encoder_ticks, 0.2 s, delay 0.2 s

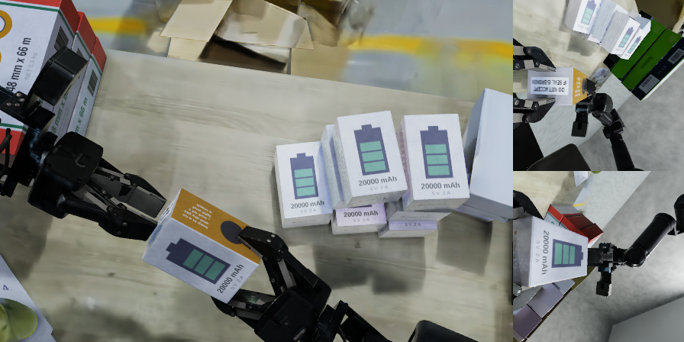R joints 0 -42 62 -108 27 -18 -19, 259 57 216, 49 87 9, 61 -42 67, 73. L joints -3 57 -18 -116 50 51 -68, 283 151 254, -24 -91 -34, -75 -4 66, 38. Camera 156 5 899, 29 5 -95, 17 -99 0
2048,1574,2748,818,2354,1846,1836,73,2009,2696,1849,727,2622,2624,1274,38

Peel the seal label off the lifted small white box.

2048,1574,2748,818,2355,1847,1836,56,2004,2687,1840,722,2613,2625,1277,16
